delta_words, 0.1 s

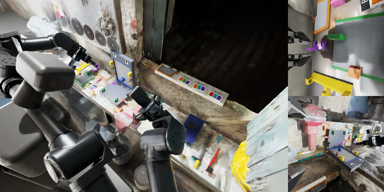R -5 580 427, -34 60 72, 68 -36 63, 107. L -392 758 949, 30 86 41, -81 0 59, 25. Camera 824, 0 77 64, 100 0 0

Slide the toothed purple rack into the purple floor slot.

R right 0 L down 3 away 1 tipaway 0 close 1
